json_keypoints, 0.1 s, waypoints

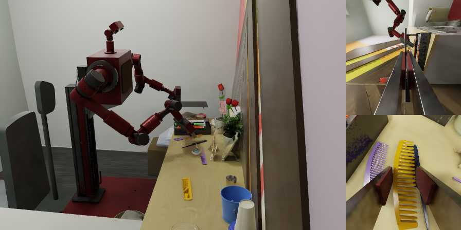R 494 62 49, 51 30 -81, 55 -83 4, 35. L 362 502 138, 14 -99 -1, -1 1 -100, 2. Camera 564 -1837 882, -10 93 -34, 99 10 0
{"right": {"points": [433.4, 26.8, 146.3, 478.9, 85.4, 48.1, 509.3, 39.5, 50.3]}, "left": {"points": [345.7, 621.3, 139.1, 362.2, 502.6, 126.8, 362.4, 502.4, 148.9]}}

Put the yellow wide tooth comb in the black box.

{"right": {"points": [445.5, 108.1, 175.8, 503.4, 158.3, 81.2, 517.2, 118.9, 78.0]}, "left": {"points": [345.8, 621.0, 137.4, 362.7, 502.2, 127.8, 362.9, 502.3, 147.8]}}
